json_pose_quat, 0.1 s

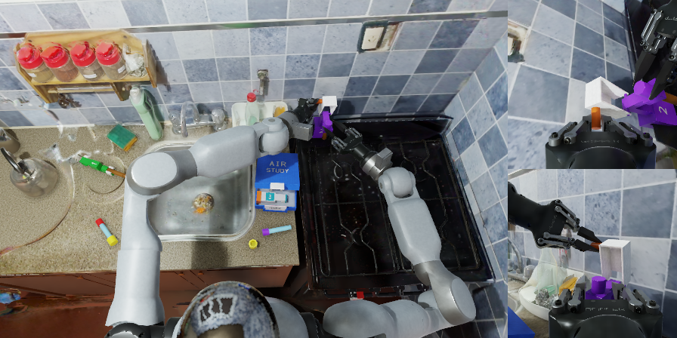R 653 -302 156, 81 58 -9, 58 -82 0, 41. L 715 -260 207, 69 -59 -42, -52 0 -85, 16. Camera 21 -42 1143, 43 1 -90, -3 -100 -2
{"right": {"position": [0.653, -0.302, 0.156], "rotation": [0.204, -0.703, -0.224, -0.643], "gripper": 0.041}, "left": {"position": [0.715, -0.260, 0.207], "rotation": [0.140, -0.480, 0.693, -0.520], "gripper": 0.016}}

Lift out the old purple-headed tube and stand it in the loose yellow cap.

{"right": {"gripper": 0.000}, "left": {"gripper": 0.000}}
